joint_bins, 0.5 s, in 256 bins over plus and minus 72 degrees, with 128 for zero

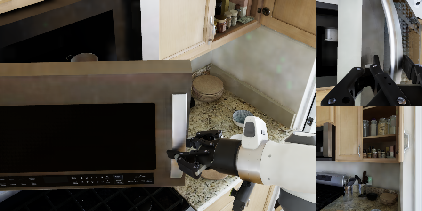R joints 15 -38 53 -105 -26 131 59, 155 567 730, 86 39 -34, -42 91 -1, 41. Camera -309 922 1353, 64 -42 -65, -55 -83 0

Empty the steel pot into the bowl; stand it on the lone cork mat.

128 128 128 128 128 128 128 116
